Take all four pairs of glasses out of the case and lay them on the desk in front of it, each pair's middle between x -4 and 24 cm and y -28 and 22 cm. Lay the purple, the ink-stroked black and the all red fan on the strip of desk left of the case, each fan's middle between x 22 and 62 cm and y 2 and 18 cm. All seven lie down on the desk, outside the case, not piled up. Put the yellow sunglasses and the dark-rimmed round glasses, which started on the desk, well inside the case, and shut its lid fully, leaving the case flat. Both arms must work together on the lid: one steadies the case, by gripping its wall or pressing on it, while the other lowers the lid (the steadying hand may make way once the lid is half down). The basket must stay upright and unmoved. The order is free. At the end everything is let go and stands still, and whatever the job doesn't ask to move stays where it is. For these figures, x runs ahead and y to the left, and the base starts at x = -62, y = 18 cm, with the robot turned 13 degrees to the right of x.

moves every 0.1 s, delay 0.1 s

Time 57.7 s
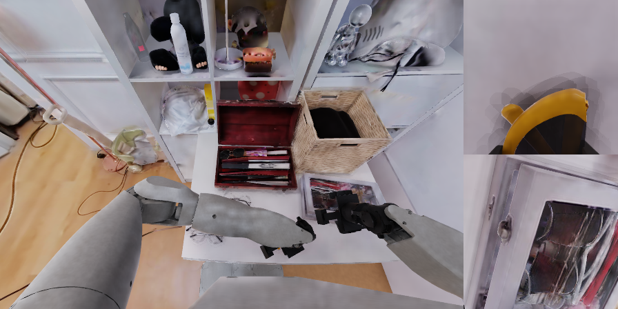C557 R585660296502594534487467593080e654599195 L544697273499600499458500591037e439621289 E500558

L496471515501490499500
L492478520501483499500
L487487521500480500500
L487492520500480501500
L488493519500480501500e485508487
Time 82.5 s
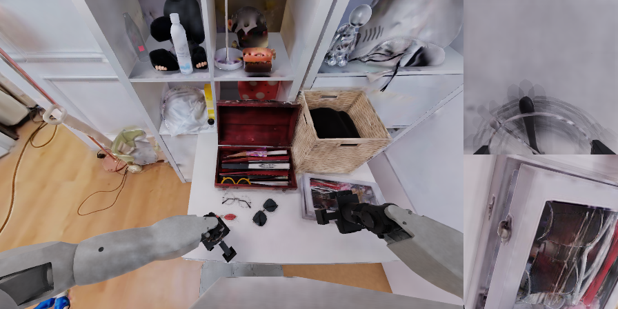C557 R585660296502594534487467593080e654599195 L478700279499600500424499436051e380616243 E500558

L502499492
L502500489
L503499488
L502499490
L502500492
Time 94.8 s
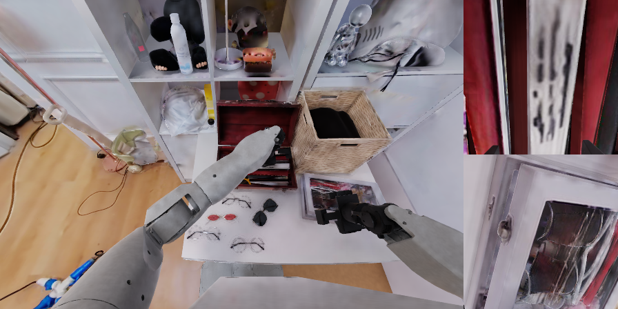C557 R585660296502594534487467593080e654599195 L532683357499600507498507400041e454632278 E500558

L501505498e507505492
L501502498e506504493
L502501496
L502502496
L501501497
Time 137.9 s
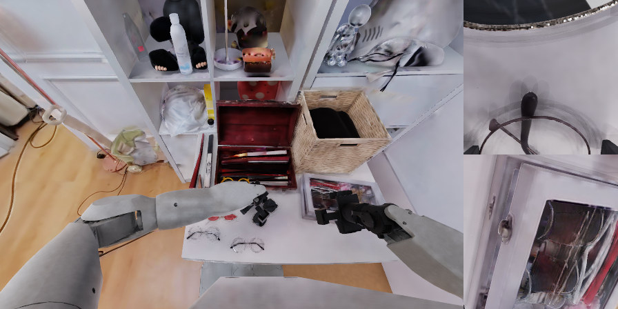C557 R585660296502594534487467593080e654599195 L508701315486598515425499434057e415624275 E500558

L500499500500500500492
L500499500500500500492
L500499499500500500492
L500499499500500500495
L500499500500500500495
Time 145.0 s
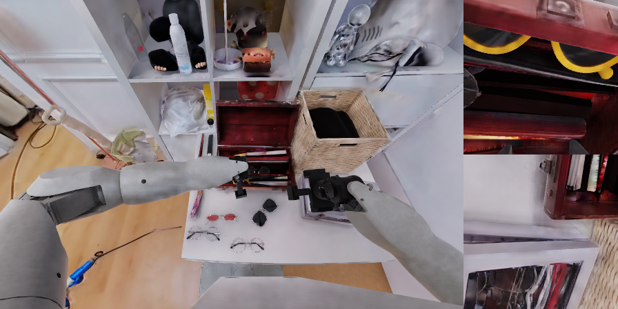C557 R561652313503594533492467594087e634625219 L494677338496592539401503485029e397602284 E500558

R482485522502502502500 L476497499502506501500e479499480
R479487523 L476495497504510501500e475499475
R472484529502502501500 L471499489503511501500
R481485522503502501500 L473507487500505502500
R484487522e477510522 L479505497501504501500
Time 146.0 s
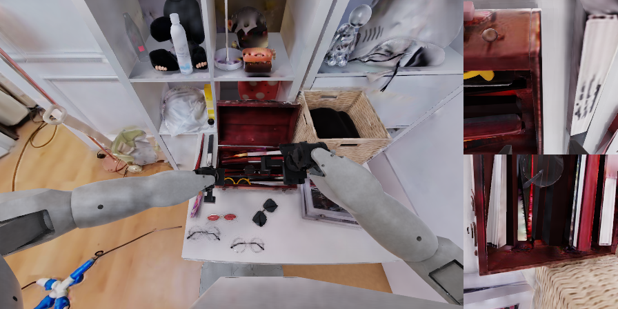C557 R544643333502593536498464593087e620629248 L474680337502589546400499506029e380599268 E500558

R485485537 L504514502
R491485527502502501500 L502507504
R491486527502502501500 L501505504
R489491528 L501506504e504507497
R487490535500501501500 L501509505e505509497
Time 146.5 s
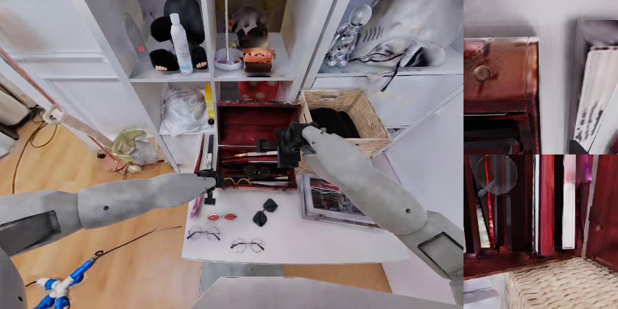C557 R540640346503594535501465594087e617625261 L475685339502589546400500506029e381601268 E500558

R489488524 L502507501
R491488525 L501506501
R491490530501501500500 L501505503
R489490537501502501500 L501506505
R490488524e479500515 L501504503
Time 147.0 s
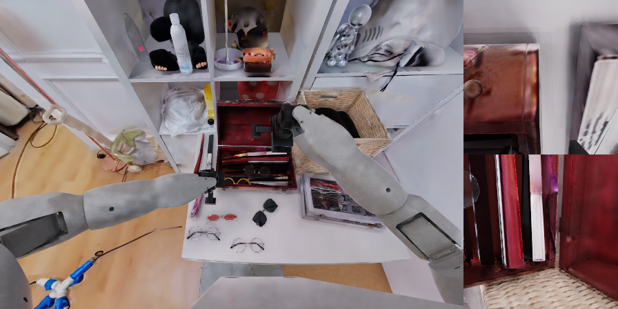C557 R537637361503593536504464593087e608624270 L475688340503589546400500506029e383604268 E500558

R490490523 L501501501
R490492529500501500500
R491491537
R490488524
R492490524501500501500 L501498500500500500471
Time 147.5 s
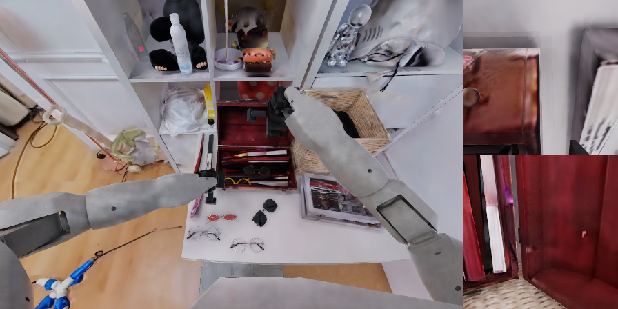C557 R534633375503593537505462593087e599622279 L475689340503589545400500506029e383604268 E500558

R494494529 L501499500500500500471
R496495536 L500499500500500500486
R494491524 L499499500500500501494
R494490521 L499499500500500500494
R496494519500500501500 L499499500500500500494
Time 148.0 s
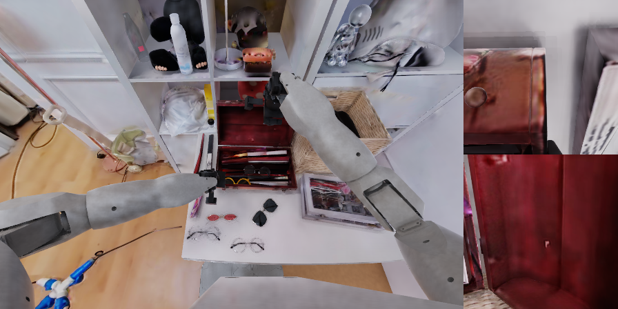C557 R533632387503593537505463593087e593619286 L476689340503589545400500506007e383604268 E500558

R498498520
R497497516
R497495513
R496494510
R497495506
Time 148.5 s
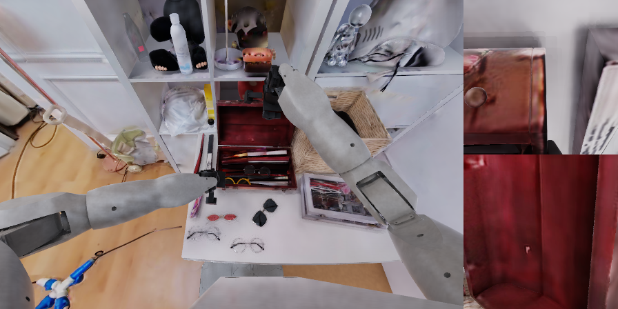C557 R533632394503593537506463593087e589617289 L476689340503589545400500506007e383604268 E500558

R497496506e500493505
R497497507e500492506
R499495509
R501496509
R499497506
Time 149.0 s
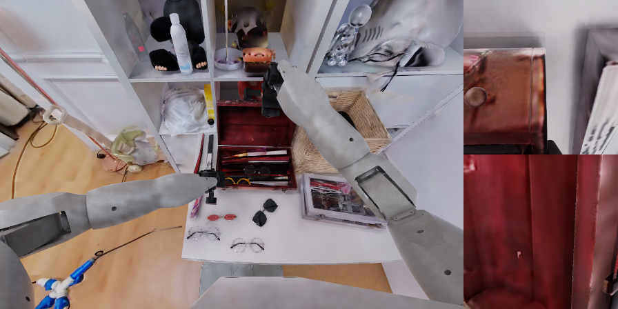C557 R533632397503593537506463593087e589615291 L476689340503589545400500506007e383604268 E500558

R498496503
R496496501
R496496501
R496496501
R497497501
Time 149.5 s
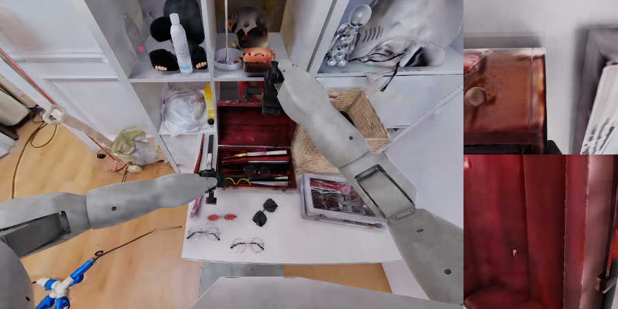C557 R533632398503593537506463593087e588615291 L476689340503589545400500506007e383604268 E500558

R499498500
hold
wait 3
R500503505
R500507510
R499516518499499500500
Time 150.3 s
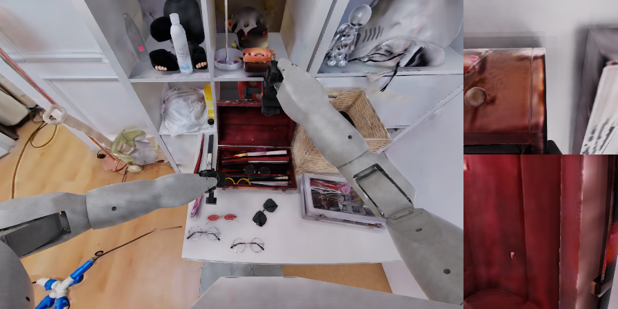C557 R533633400503593537506463593087e586614293 L476689340503589545400500506007e383604268 E500558

R498522523497498501500
R498526519493499501500
R497526513489500501500
R497523508488500501500
R496520504489500501500e486483514
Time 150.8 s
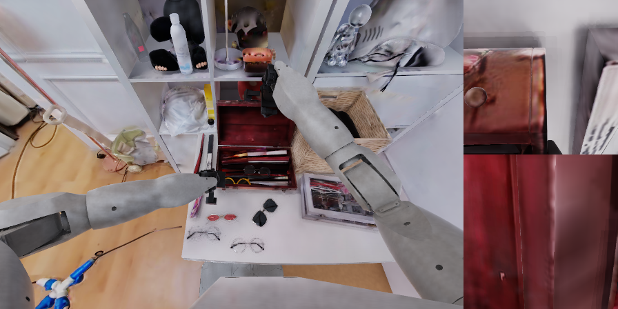C557 R534647408502597524505476597087e578611297 L476689340503589545400500506007e383604268 E500558

R496516502491500501500e490485512
R499512502492500500500
R500503500496500500500
R500498498
R499495494
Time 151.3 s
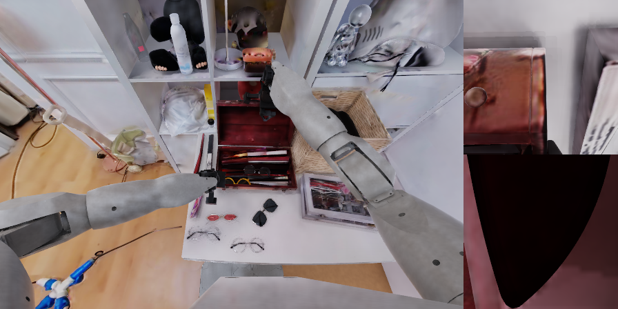C557 R533652408501599514505486599088e575607301 L476689340503589545400500506007e383604268 E500558

R500496489498500500500
R501498487497501500500e514497499
R501500485495501500500e515496500
R500498482494500501500
R499498480493500501500
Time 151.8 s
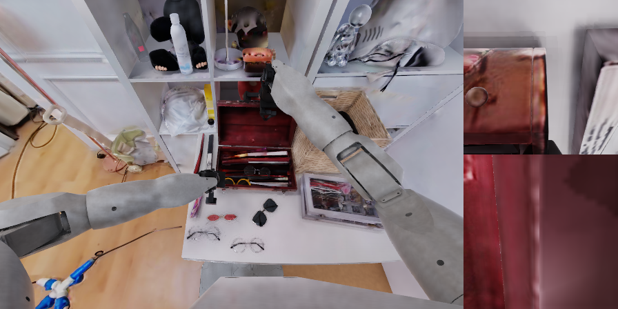C557 R534649405501599514505486599089e579606300 L476689340503589545400500506006e383604268 E500558

R496497479494499501500
R496498477494499501500
R495499475496499501500e522499495
R495500474498500501500e526499494
R495499471498499502500
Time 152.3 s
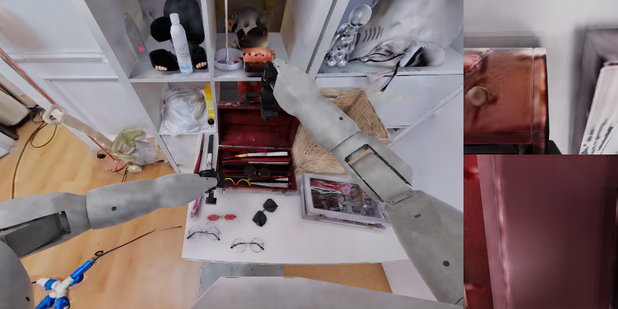C557 R534645400502599515506485599089e586607298 L476689340503589545400500506006e383604268 E500558

R497501470498499501500
R496504469500499500500
R496504468500499500500
R494505465499499501500e524503487
R494506464499499501500e525502487
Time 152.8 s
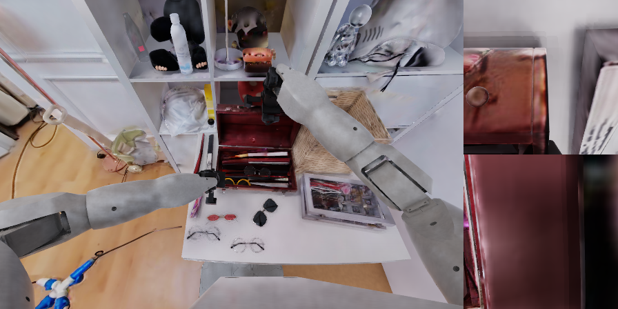C557 R533641392502597524506476597089e596609293 L476689340503589545400500506006e383604268 E500558

R494507461499499501500
R496509460499499501500
R496512460500499500500
R494513459500499500500
R494515458500499500500
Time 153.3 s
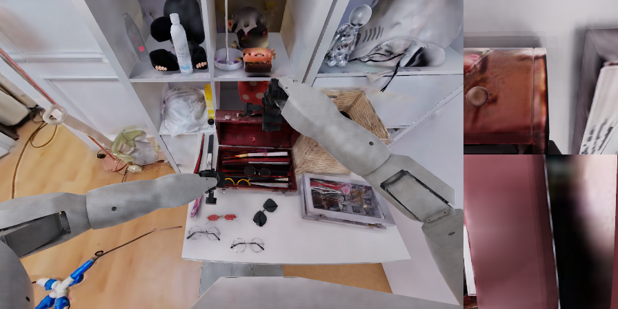C557 R533639380503594534506466594089e606611287 L476689340503589545400500507006e383604268 E500558

R494516457499498501500
R493517457500498501500
R494518457500498500500
R494519458501498500500e500530466
R494520460501499501500e495533463
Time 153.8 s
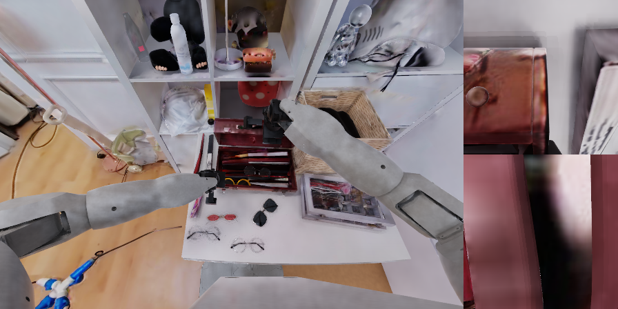C557 R532640367503590544505456589089e611617277 L476689340503589545400500507006e383604268 E500558

R494518470
R494518472498499501500
R494517473497499501500e493519477
R494519473498499500500e490523472
R493517478
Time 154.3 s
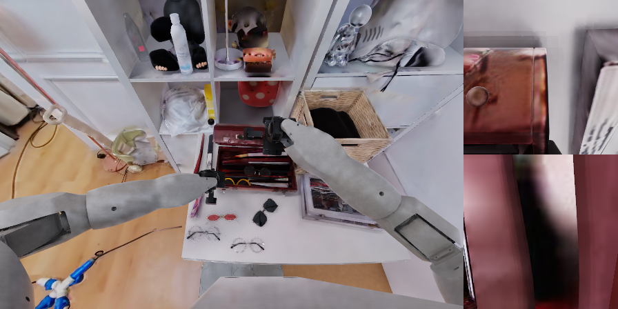C557 R532642360504585552505448585089e609626266 L476689340503589545400500507006e383604268 E500558

R493516480496499501500
R494516480496499501500e487518478
R494517479497498501500e483523473
R492518478497499501500
R491517478496498501500
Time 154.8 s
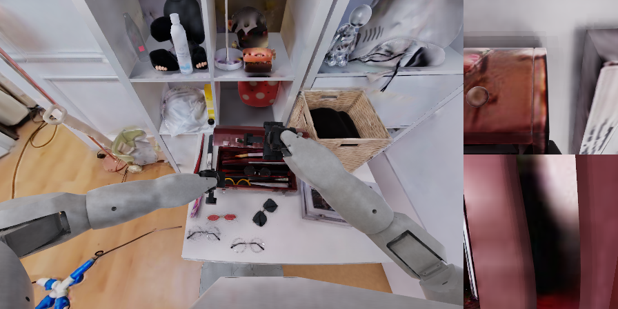C557 R532643357504583556506444582089e604634258 L476689340503589545400500507006e383604268 E500558

R492515481495498501500e483516479
R493514484495498501500e483515481
R491515485495499502500
R492513487494498502500
R493513488494498501500
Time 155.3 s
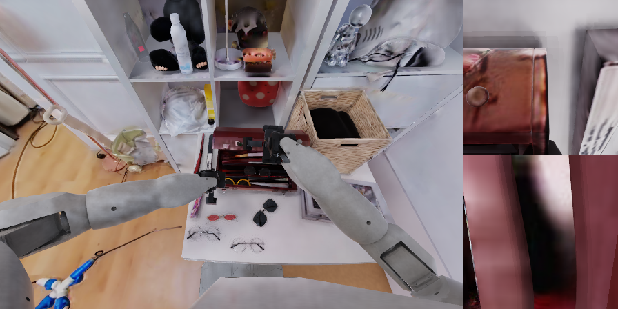C557 R532644355504582557506443582089e601638253 L476689340503589545400500507006e383604268 E500558

R493513488494499501500
R494513488494499501500
R494513488494498501500
R494513488494498501500
R494514485494499501500 L500499500500500500525
R494515481495499500500 L500499500500500500525
R493515477496498500500e484515475 L500494498500500501519
R492515475496498501500e478519469 L500488495
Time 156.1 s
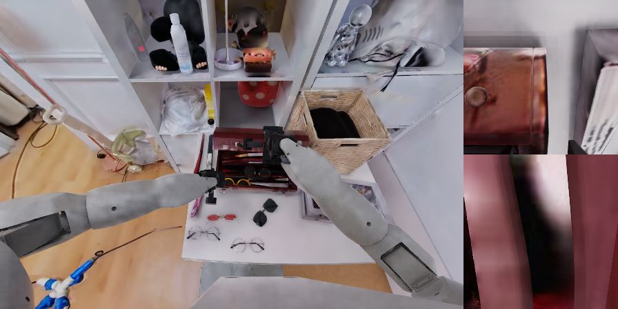C557 R532644353505582557504443582089e599639250 L475689340503589545400500506029e382603267 E500558

R491516474497499502500 L496479486
R491513476497499502500 L493473478
R494510482497498501500e481512476 L491479485
R495509485e475514473 L487485483
R493511484499500501500 L482487476
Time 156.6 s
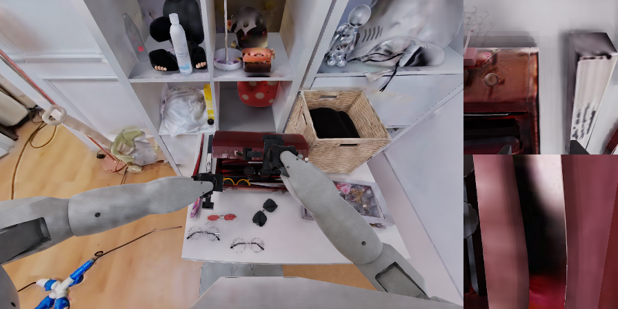C557 R531647347504582557504443582089e593645239 L473681333502589545400499507029e377599263 E500558

R491511483 L482485469
R494512482e484508475 L478487469
R496512483e479509471 L479487468
R494512484497500502500 L485490476e485491478
R494514483497500502500 L490493484e490494483
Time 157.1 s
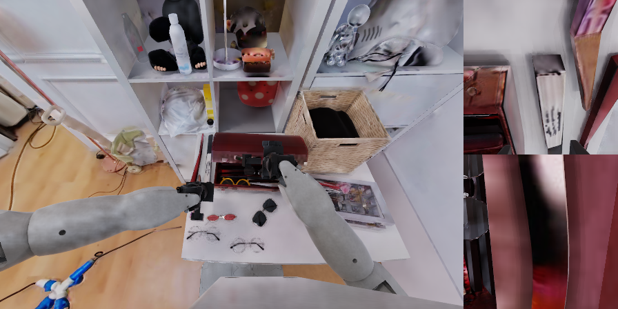C557 R530650341504581558505442581089e585649228 L464674319503589545400500507029e369594255 E500558

R495515482497499501500e489504477 L493496486
R495520478495499501500e485505473 L495497490
R494523475492500501500 L498497495
R495523478492500501500 L499499498
R496523481493499501500
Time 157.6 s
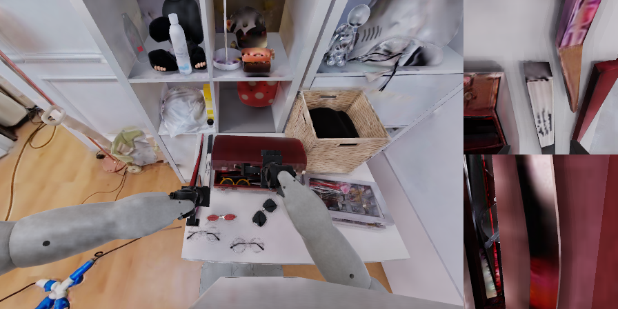C557 R529656334504584554505446584089e580651219 L463672316503589545400500507029e366592251 E500558

R497525483493499501500e488502480
R497527483493499501500e486502480
R497527485493500501500
R498524488494500500500
R499513494497500500500
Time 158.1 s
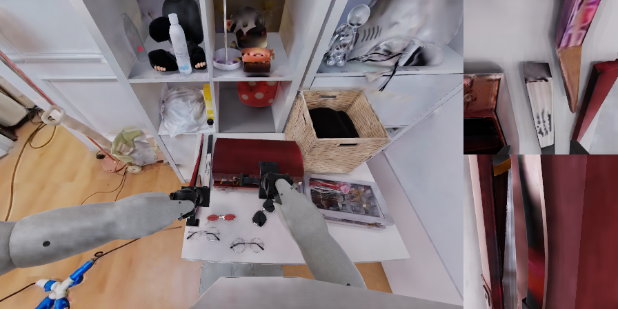C557 R528667327502589545505455589088e577652213 L463673316503589545400499507029e366592251 E500558

R499510496498500500500e492500493
R499510496e491500492
R498509495498500500500
R498509495497500500500
R499508497
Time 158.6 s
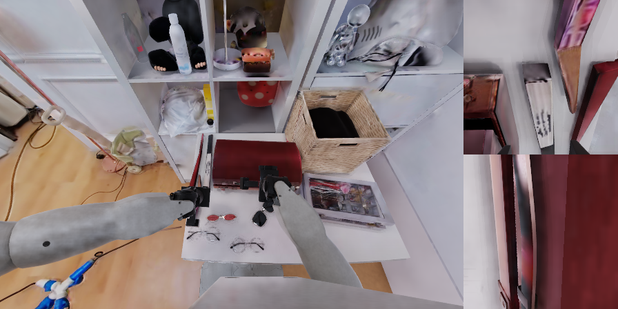C557 R529671326503590543505457590088e576652210 L463673316503589545400499507029e366592251 E500558

R499506497
R498505497498500501500
R498507496
R498507497
R498508496
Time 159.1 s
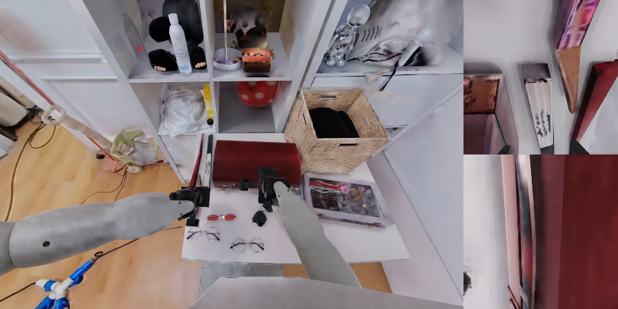C557 R528673325502591542505458591088e575652210 L463673316503589545400499507029e366592251 E500558

R498507496e494499494
R498507496e494499495
R498507496
R499506496
R499506497
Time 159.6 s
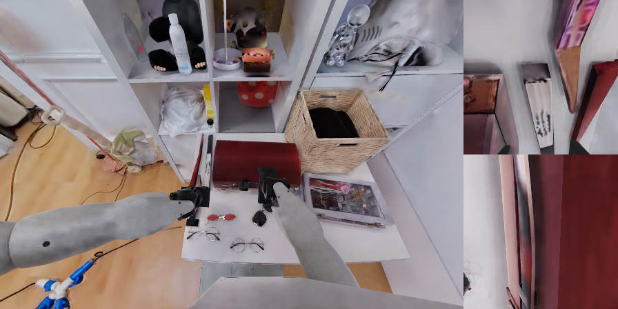C557 R528674325502590543505457590088e575652208 L463673316503589545400499507029e366592251 E500558

R499506496
R499507496
R499507496
R499500495
R499494493
R509480488
R520468486
R526472488
R524484490
R516493490
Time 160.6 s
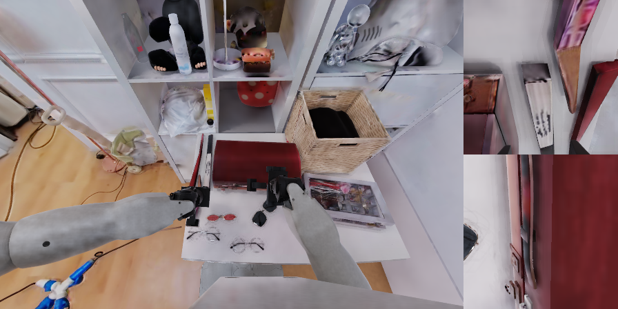C557 R537663321502591542506458591088e579651207 L463673316503589545400499507029e366592251 E500558

R511494490
R509493493
R509494495
R505497496
R504498496e498499495
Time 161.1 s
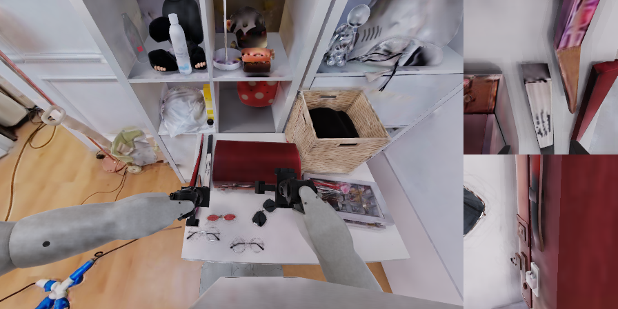C557 R541661318502591541505459591088e583650204 L463673316503589545400499507029e366592251 E500558

R504497496e499499495
R506496496
R504495496
R503496496
R503498497
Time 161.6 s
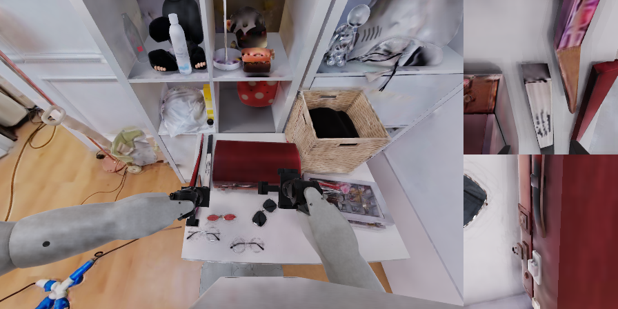C557 R543660316502591541505459591088e584650203 L463673316503589545400499507029e366592251 E500558

R501499498
hold
hold
hold
hold
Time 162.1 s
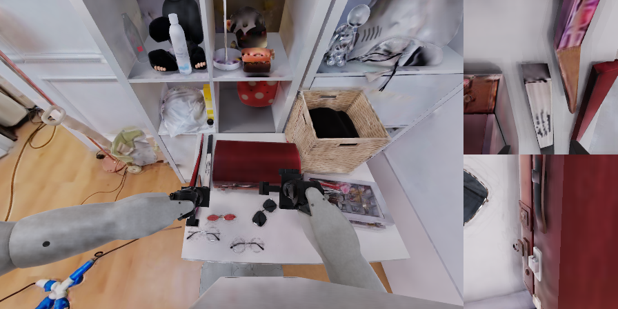C557 R543660316502591541505459591088e584650203 L463673316503589545400499507029e366592251 E500558

hold
hold
hold
hold
hold
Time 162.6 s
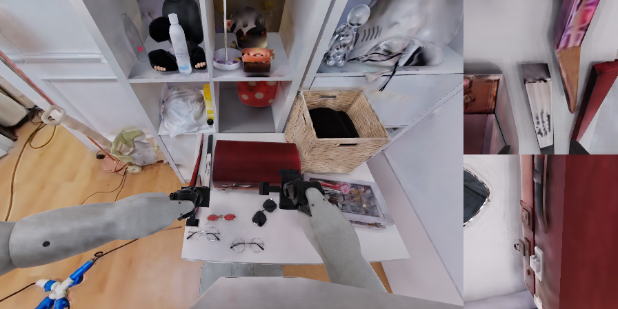C557 R543660316502591541505459591088e585650202 L463673316503589545400499507029e366592251 E500558

hold
hold
hold
hold
hold
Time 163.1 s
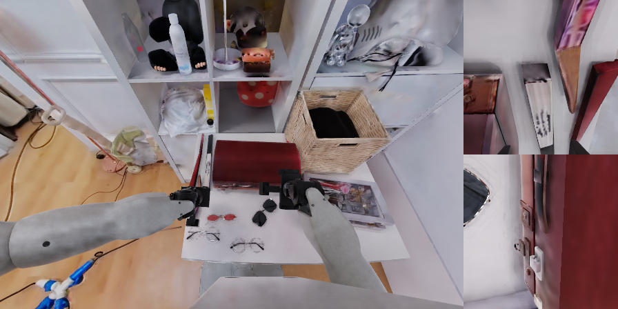C557 R543660316502591541505459591088e585650202 L463673316503589545400499507029e366592251 E500558

done
